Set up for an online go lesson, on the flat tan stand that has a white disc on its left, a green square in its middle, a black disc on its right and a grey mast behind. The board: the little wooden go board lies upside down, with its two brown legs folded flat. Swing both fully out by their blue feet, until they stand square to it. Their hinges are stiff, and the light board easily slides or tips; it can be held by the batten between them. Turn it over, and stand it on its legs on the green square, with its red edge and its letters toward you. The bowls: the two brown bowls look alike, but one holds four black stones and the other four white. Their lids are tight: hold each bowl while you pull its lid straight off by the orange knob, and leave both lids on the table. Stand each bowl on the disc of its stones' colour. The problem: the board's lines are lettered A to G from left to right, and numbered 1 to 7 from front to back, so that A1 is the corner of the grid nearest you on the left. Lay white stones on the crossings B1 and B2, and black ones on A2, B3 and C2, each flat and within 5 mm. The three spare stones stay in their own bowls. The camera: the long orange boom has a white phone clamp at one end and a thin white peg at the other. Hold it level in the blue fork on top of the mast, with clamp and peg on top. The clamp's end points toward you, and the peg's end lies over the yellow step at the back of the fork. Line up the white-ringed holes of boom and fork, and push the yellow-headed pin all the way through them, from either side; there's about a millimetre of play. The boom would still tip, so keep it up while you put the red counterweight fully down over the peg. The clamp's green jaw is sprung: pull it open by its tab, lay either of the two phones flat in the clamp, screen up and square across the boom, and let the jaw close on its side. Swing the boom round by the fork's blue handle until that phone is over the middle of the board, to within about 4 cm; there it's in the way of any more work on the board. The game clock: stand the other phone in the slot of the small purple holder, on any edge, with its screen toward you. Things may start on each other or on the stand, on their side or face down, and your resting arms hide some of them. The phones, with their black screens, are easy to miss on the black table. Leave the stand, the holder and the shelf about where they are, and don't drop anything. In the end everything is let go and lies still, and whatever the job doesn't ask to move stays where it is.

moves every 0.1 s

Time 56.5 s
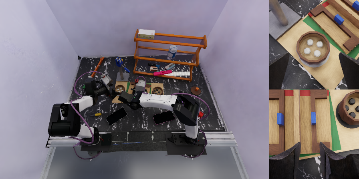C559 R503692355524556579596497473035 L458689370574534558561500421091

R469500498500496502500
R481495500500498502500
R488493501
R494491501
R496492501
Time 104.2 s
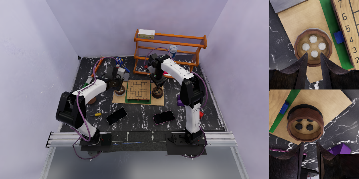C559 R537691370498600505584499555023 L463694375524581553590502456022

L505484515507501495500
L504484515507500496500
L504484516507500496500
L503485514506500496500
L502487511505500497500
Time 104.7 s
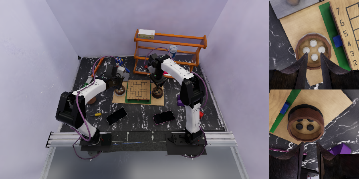C559 R537691370498600505584499555023 L464691378527578556590500456022

L502491507503500498500
R502500499 L501496502
L501498500
hold
R501498501
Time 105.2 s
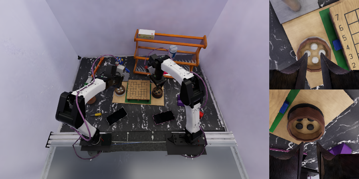C559 R537692370498600504584499555023 L464690379528577558590500456022

R500498501
R500498501
R498508503502502501500 L502507502501499500500
R497518505503505502500 L504515505503497500500
R498524504503504502500 L504523505502497500500
R498524505503504502500 L501532502
R497519506504503502500 L499539496497499502500
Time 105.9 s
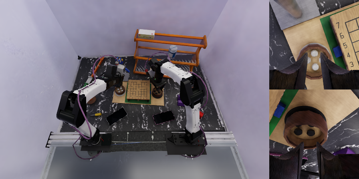C559 R538699367499600502584500554023 L465692382529574561591499458022

R497516507504503502500 L499538493497499503500
R497513506504503502500 L499532494497499503500
R497511506503502502500 L499528494498499502500
R498509505503502501500 L498525493497500502500
R498507505502502501500 L498525491496500503500
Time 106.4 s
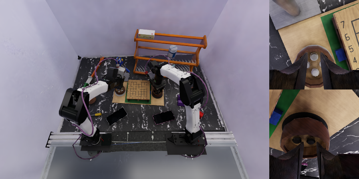C559 R538704367498600503584500554023 L466698382529574561591499458022

R499505504502502501500 L497523490496500503500
R498503504502502501500 L496523490496499503500
R498502504502502501500 L496522489495499503500
R498501505502502501500 L496520489496499503500
R498500505502502501500 L497519490496500503500
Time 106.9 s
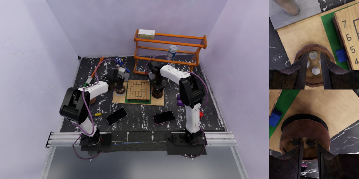C559 R538705367498600503584500554023 L466699382529574561591499458022

R498500504502502501500 L497518490496500503500
R499500504 L497516491496500503500
R499500503 L498510494498500502500
L499504497
hold
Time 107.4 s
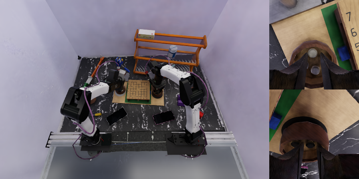C559 R538705368498600505585499553023 L465703380527576559591500458022

hold
L499501498
L499501498
L499501498
L499501498
L499501498
L499501498
L499501498
hold
L500501500
L500501501
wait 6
L501501503
L502501504
L502501504
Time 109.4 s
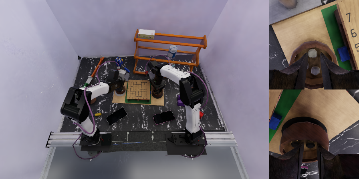C559 R538705368497600505585499552023 L465703381527576559591500459022

L502501504
L501501503
L501501502
L501501502
L501501502
L501501502
hold
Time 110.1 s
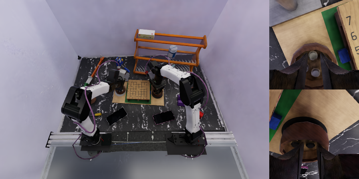C559 R538705368497600505585499552023 L465703381527576559591500459022

hold
hold
hold
R500500500499500500484 L500501499499500500486
R500500500499500500484 L500501499499500500486
R500500500500500500489 L499501499499500500489
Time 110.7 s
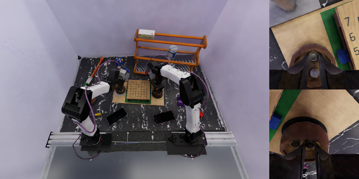C559 R538705368497600505585499552016 L466703381527576559591500458016

R500500500500500500493 L498501500500499501493
R500500500500500500493 L498501499500500501493
R500500500500500500493 L498500499500500501493
L498500500
L498501499
L499501499
hold
R499489501 L498490498
R499478502 L497479496
R498465504 L496467494
R496456507 L496456493
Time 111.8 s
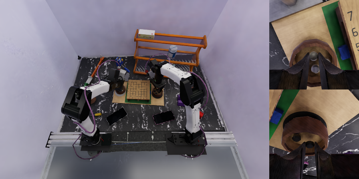C559 R538701369498600504585500552016 L464703379524580555591501459016

R496452507504503501490 L499445493502502498490
R498451505505505501490 L503437496504504497490
R501460504514516504490 L514438492505516496490
R503467506524527507490 L523443486504528496490
R509474499530535509490 L532452480504539495490
